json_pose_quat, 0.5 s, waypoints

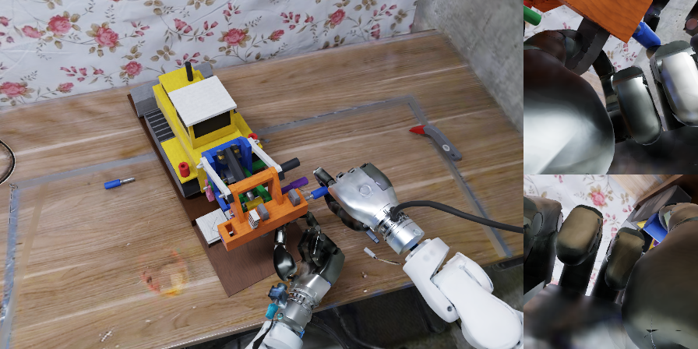R 462 -155 173, 60 39 -71, -73 -10 -67, 13, tips 54 -142 239, 54 -166 239, 48 -134 149, 70 -130 139, 78 -143 115. L 449 -89 133, 95 3 31, 4 -100 -3, 11, tips -22 146 234, -23 164 234, -7 147 143, 14 148 139, 24 161 123. Camera 64 92 893, 54 -16 -83, -29 -96 0
{"right": {"position": [0.462, -0.155, 0.173], "rotation": [0.362, -0.730, 0.565, -0.127], "gripper": 0.013, "thumb": [0.054, -0.142, 0.239], "index": [0.054, -0.166, 0.239], "middle": [0.048, -0.134, 0.149], "ring": [0.070, -0.130, 0.139], "little": [0.078, -0.143, 0.115]}, "left": {"position": [0.449, -0.089, 0.133], "rotation": [0.025, -0.589, 0.001, -0.808], "gripper": 0.011, "thumb": [-0.022, 0.146, 0.234], "index": [-0.023, 0.164, 0.234], "middle": [-0.007, 0.147, 0.143], "ring": [0.014, 0.148, 0.139], "little": [0.024, 0.161, 0.123]}}

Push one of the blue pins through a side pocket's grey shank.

{"right": {"position": [0.461, -0.144, 0.173], "rotation": [0.364, -0.730, 0.565, -0.126], "gripper": 0.000}, "left": {"rotation": [0.025, -0.589, 0.001, -0.807], "gripper": 0.000, "index": [-0.023, 0.165, 0.234], "middle": [-0.007, 0.148, 0.143]}}
